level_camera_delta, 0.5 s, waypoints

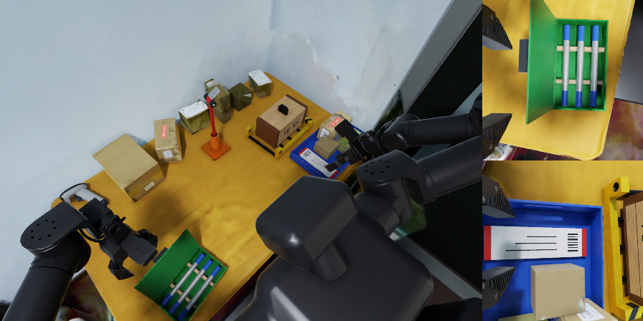R 385 931 622, -26 93 27, 74 0 68, 66. L -289 805 199, 6 100 -4, -57 0 -82, 82. Camera 1002, 0 83 56, 100 0 0

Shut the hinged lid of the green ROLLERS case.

R470489437499461501484 L521513536500502500501
